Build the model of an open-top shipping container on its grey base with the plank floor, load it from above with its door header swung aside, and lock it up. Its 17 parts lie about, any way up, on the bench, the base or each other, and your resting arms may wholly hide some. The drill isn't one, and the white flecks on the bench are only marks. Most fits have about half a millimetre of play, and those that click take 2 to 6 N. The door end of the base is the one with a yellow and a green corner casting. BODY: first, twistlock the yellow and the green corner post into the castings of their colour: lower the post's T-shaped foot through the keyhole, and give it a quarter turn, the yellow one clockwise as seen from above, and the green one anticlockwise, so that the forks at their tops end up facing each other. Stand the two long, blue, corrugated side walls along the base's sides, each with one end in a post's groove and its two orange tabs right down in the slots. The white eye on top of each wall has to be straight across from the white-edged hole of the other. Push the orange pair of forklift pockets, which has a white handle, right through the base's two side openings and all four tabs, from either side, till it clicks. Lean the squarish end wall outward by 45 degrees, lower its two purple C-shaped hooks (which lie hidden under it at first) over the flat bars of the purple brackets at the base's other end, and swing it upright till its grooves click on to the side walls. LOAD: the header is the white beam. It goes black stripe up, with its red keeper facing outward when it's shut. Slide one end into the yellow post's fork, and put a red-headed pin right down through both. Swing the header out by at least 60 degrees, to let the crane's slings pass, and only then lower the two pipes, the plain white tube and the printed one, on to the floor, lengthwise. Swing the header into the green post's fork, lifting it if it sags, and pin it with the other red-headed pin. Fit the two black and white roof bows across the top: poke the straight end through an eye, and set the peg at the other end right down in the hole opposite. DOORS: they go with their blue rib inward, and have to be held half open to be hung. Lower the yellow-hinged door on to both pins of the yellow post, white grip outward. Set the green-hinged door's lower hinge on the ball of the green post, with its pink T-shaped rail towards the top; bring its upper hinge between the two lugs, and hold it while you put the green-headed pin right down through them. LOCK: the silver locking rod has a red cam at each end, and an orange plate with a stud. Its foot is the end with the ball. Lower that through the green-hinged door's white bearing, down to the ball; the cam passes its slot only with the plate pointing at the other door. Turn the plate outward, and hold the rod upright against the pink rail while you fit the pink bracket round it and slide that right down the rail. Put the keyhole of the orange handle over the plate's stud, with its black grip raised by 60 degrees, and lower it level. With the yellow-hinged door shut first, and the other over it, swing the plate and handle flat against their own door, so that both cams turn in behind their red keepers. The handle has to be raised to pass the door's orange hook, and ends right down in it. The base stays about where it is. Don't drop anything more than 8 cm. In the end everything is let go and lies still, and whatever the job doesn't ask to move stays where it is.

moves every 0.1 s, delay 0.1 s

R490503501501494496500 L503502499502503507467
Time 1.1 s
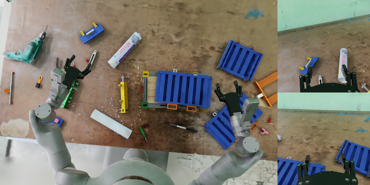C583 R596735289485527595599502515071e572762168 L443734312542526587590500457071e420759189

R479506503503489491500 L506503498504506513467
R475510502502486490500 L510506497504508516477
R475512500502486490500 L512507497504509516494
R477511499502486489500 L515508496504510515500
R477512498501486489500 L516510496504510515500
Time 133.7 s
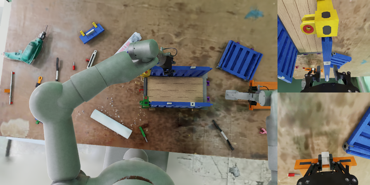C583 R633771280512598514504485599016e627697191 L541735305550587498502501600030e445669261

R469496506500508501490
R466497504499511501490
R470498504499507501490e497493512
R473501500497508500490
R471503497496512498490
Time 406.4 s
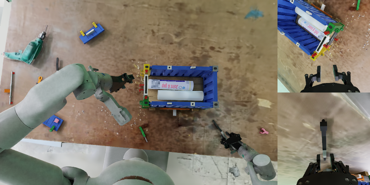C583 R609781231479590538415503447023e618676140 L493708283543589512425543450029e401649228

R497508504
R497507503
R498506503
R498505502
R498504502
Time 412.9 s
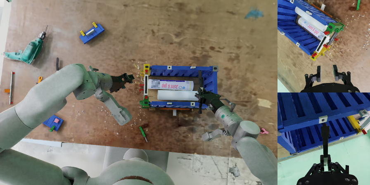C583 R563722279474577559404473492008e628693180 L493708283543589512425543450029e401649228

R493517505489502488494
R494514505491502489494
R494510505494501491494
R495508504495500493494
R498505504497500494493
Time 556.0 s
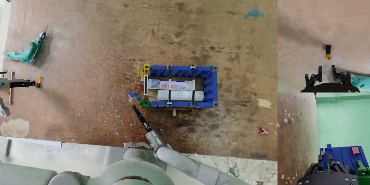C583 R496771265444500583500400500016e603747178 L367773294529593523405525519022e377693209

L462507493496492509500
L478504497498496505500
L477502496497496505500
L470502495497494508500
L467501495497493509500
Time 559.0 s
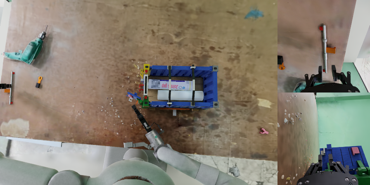C583 R496771265444500583500400500016e603747178 L337775289500598518400500499022e378694213

L500508500
L501508501
L501508501
L501508500499501500500
L500508500
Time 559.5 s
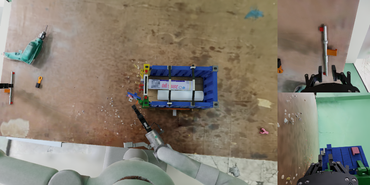C583 R496771265444500583500400500016e603747178 L338778290499599517400499499022e379695215

L499508500
L500508500
L500508500
L500508500
L499507500
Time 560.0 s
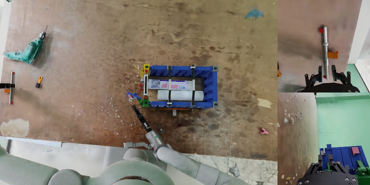C583 R496771265444500583500400500016e603747178 L338782291499599517400499500022e379696217

L499507500
L500508500
L500509500e502498505
L499508500e502498506
L498506501
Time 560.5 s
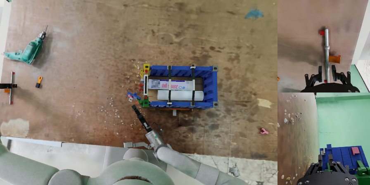C583 R496771265444500583500400500016e603747178 L338786291499599516400499500022e380696219

L499505502
L500505500
L500504499
L500504499
L500503500
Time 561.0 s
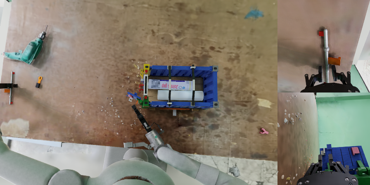C583 R496771265444500583500400500016e603747178 L338788291499599516400499500022e381697220

L499503500
L500503500
L500504499
L500504499
L500504499
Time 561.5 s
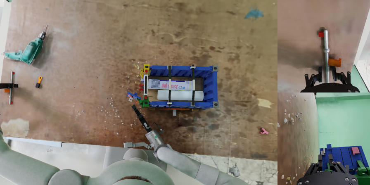C583 R496771265444500583500400500016e603747178 L338789292499599517400499499022e381697221

L500500500
hold
L500499500
hold
L500499500501499500487
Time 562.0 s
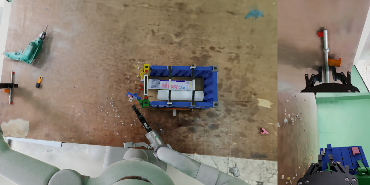C583 R496771265444500583500400500016e603747178 L337788292499599516400499500022e381697221

L501499500501499500487
L500500500500500499481
L500502501500500499488
L500502500500500500491
L500502499500500500491
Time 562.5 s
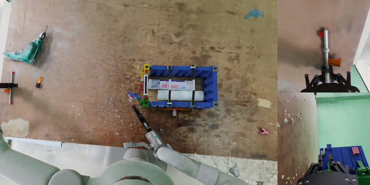C583 R496771265444500583500400500016e603747178 L337788292499599517400499499009e381697221

L500502499500500500491
L500502499
L501502499
L501502499
L501502499
L501502498
L501502498
L501502499
L501502499
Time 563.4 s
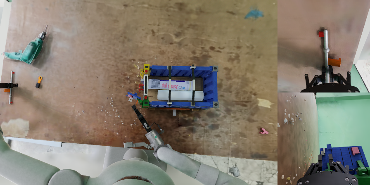C583 R496771265444500583500400500016e603747178 L337788292499598517400499499009e381697221

L501498499
L501494498
L501481499
L500471500
L500466502
L501466502
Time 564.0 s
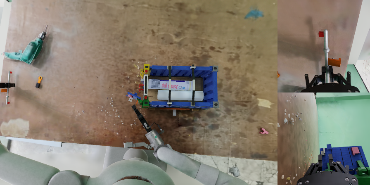C583 R496771265444500583500400500016e603747178 L337777291499599516400499499009e380694218

L501479503
L501493503
hold
hold
L512492506500502500491
L524485513501505499491
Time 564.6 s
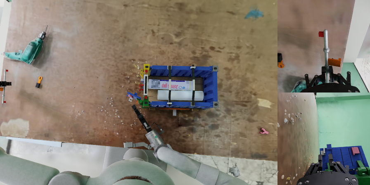C583 R496771265444500583500400500016e603747178 L339773292499599516400499500009e379692217

L527482517502506499491
L527484515502506499491
L531486514501507498491
L531487513501507498491
L532493512500508498491
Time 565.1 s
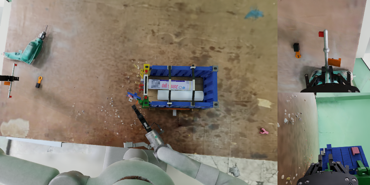C583 R496771265444500583500400500016e603747178 L353766299503598517401501511009e379691217

L535499511498509498491
L534502510498509498491e505490511
L534506509497510498491e506489512
L531507508497511500491
L533509508497510499491
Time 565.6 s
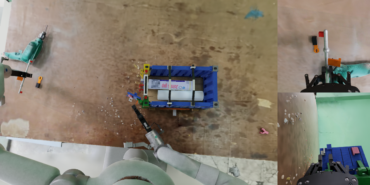C583 R496771265444500583500400500016e603747178 L370768304508599512404505527009e382688222

L533512507497510498491
L534514507497511499491
L532513506497510499491e511493518
L532512508497510499491e512492519
L530509510498511501491
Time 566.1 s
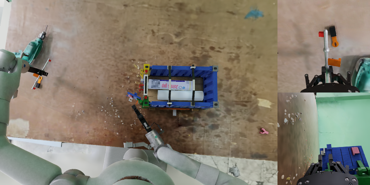C583 R496771265444500583500400500016e603747178 L386774308512599505410509544009e386687230

L532509510499510500491
L532510508499510500491
L534509510500510500491
L534508510500510500491
L534507510500509500491e515497516
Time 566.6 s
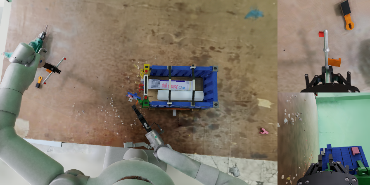C583 R496771265444500583500400500016e603747178 L402778313512599502419509559009e392687239

L535506511500509500491e516497516
L531505510501509500491
L533505509501509500491
L535505509501509500491
L536504509502509499491
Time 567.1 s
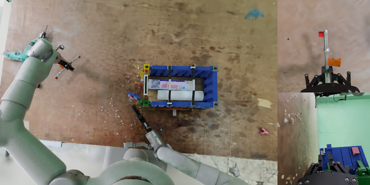C583 R496771265444500583500400500016e603747178 L419780319512599501430508571009e399687246

L535503508502509499491
L535503506502509500491
L534502506502508500491
L521502503501504499491
L517501503501504499491
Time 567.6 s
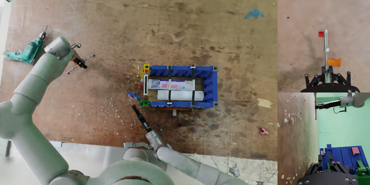C583 R496771265444500583500400500016e603747178 L433781322513599503439506579009e405687250

L517501503501504500491
L518500503501504500491
L514500502
L511500501501502499491
L510500501
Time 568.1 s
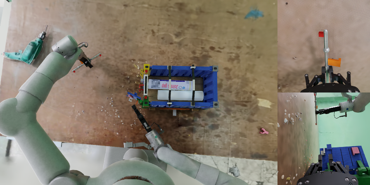C583 R496771265444500583500400500016e603747178 L440781324513599504444504583009e408687252

L509501500501502499491
L509501501
L509501501500502500491e505497503
L508500501
L503499501
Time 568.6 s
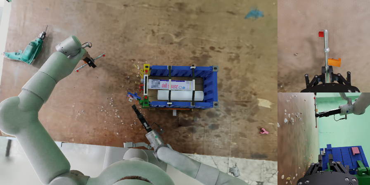C583 R496771265444500583500400500016e603747178 L444782324514599504446504584009e409687253

hold
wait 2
L500502501
L500506501501500500491
L500508501
L501507499
